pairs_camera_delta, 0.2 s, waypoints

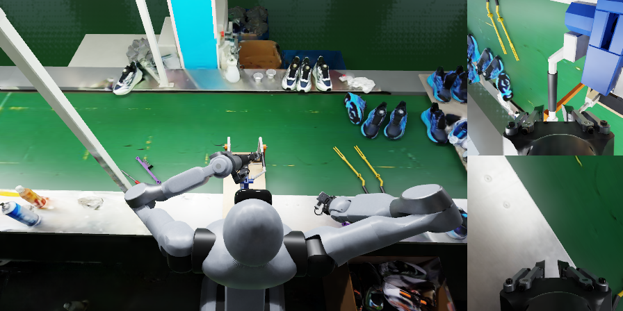R 467 242 1326, 13 8 99, 54 -84 0, 21. L 125 6 1290, 60 -13 79, -70 41 59, 30. Camera 1330, -1 -54 -84

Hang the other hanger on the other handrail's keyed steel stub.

R: position x=+32 y=+17 z=-11 rotation rx=-3.7 ry=+2.5 rz=-4.5 grip=+1 | L: rotation rx=-0.1 ry=+0.0 rz=+0.0 grip=+1
